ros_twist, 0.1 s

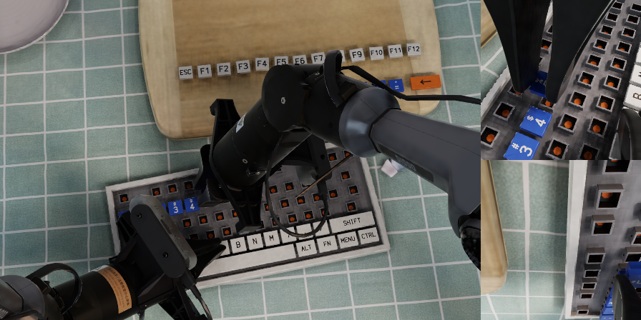R 262 53 44, -12 47 -88, -98 -17 4, 14. L 200 52 31, 43 -69 -57, -85 -53 0, 0. Camera 12 5 872, 33 1 -94, -3 -100 -3

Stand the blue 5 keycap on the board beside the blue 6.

right_twist: {linear: {x: 0.265, y: -0.153, z: 0.015}, angular: {x: 0.04, y: -0.02, z: -0.25}}
right_gripper: {position: 0.000}
left_twist: {linear: {x: 0.000, y: 0.000, z: 0.000}, angular: {x: -0.03, y: 0.05, z: 0.01}}
left_gripper: {position: 0.000}
